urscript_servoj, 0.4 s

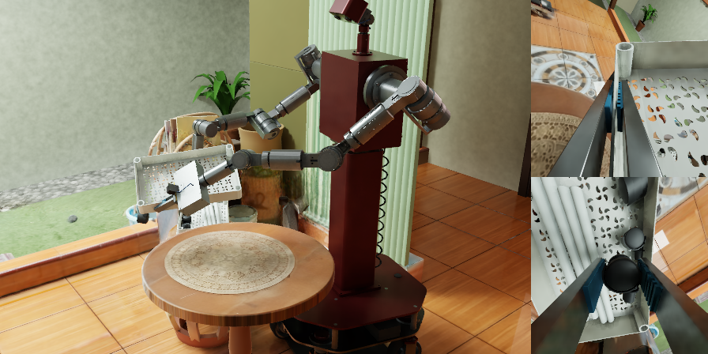R joints 147 -88 56 36 31 -80 126, 511 -343 -5, 13 6 -99, 94 -32 10, 36. L joints -133 -109 124 -40 3 29 -53, 706 62 166, 74 -40 -54, -9 -85 51, 4. Camera 950 1678 847, -32 -88 -34, -94 34 0
servoj([2.5693, -1.5328, 0.9687, 0.6299, 0.5400, -1.3934, 2.1967]) # right
rq_move(131) # right
servoj([-2.3160, -1.8996, 2.1561, -0.7064, 0.0590, 0.5025, -0.9327]) # left
rq_move(241) # left

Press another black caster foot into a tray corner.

rq_move(255) # right
servoj([-2.3334, -1.9069, 2.1615, -0.6804, 0.0754, 0.4890, -0.9421]) # left
rq_move(255) # left
